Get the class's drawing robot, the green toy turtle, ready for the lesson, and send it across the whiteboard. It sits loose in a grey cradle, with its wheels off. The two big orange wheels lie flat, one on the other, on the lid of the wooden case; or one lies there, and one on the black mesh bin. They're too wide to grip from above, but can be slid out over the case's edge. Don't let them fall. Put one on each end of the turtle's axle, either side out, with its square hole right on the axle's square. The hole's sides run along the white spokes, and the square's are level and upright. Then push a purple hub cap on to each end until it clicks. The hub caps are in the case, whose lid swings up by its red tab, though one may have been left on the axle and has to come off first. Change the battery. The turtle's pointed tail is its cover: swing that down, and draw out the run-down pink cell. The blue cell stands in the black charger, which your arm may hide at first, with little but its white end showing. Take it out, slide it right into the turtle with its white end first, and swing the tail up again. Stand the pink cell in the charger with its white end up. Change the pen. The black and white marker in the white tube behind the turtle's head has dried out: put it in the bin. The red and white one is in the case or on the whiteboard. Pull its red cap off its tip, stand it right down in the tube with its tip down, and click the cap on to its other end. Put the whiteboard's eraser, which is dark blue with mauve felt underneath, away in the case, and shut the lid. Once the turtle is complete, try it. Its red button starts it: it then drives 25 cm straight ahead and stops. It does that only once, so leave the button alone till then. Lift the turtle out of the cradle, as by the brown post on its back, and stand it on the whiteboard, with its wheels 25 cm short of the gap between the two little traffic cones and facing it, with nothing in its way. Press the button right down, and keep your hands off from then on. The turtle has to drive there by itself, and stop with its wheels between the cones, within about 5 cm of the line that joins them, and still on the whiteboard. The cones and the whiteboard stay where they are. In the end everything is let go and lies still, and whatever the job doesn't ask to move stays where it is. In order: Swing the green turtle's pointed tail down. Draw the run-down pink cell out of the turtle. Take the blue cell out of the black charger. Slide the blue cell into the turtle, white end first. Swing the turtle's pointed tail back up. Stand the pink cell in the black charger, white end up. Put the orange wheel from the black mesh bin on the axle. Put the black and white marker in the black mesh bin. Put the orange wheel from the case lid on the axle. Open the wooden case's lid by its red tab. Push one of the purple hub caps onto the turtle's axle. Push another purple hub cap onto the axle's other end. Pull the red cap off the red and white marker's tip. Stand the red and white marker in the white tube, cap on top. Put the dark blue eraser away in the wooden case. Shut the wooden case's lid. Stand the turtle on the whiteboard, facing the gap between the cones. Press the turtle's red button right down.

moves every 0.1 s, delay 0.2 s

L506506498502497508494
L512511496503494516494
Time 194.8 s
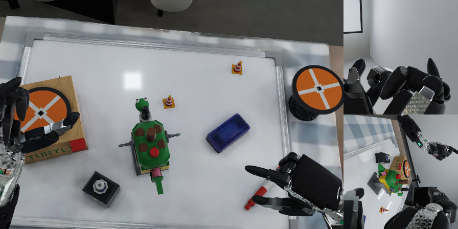C567 R547661283408535516470408527097e613683218 L462630305576436488438423514096e422689236

L517516494504492522488
L519519493504491525491
L517519494503492523491
L514517495503493520494
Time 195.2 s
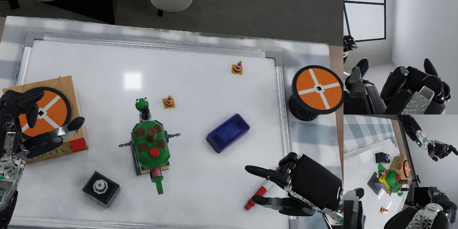C567 R547661283408535516470408527097e613683218 L466634303588454492454411504086e420688234

L515518494504492521490
L517520493504492522492
L517520494503492521490
L516519494503492521493
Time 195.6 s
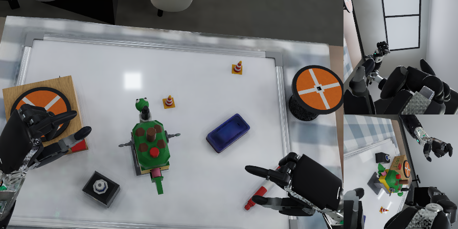C567 R547661283408535516470408527097e613683218 L473642301599486502486401493072e416686231

L515519494503493521491
L515520494504493521493
R489503506505498491488 L516521493504492521490
R477506512511496483488 L517522493504492522492
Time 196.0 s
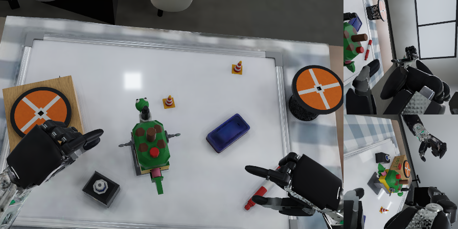C567 R547661283408535516470408527097e613683219 L480651298597520516523404486056e413683228

R474505513512495482485 L517521493503493521491
R476505513511495483490 L516520494503493519494
R477505513511496483487 L516521494504493521493
R477505512510496483490 L518523493504492523495
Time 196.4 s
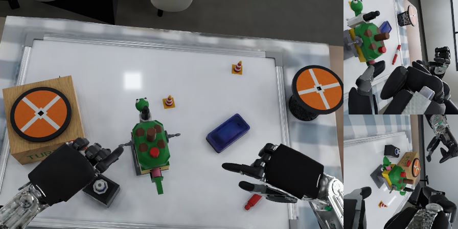C567 R539664288417553517448415513077e610681230 L487661295583548530553417485042e411681229

R476505512510495483486 L518522493504493521500
R476505512511495483490 L517520493504494519500
R476505512511496483487 L517521494505493520500
R476506513511496483490 L518522493505493521500e510501526
